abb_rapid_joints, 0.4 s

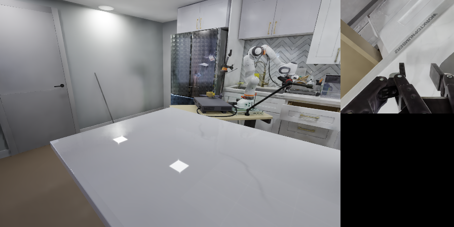R joints -14 -18 0 -149 24 133 -26, 428 -55 58, 12 26 -96, 6 96 27, 40. Camera -1255 -1826 404, 13 94 -31, 99 -14 0
MoveAbsJ [-14.1,-18.2,-0.4,-148.5,23.6,132.7,-26.1], vmax, fine, tool0;
g_MoveTo 40.2;

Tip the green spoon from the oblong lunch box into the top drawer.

MoveAbsJ [-6.2,-10.3,15.0,-133.0,8.8,112.1,-10.0], vmax, fine, tool0;
g_MoveTo 40.3;
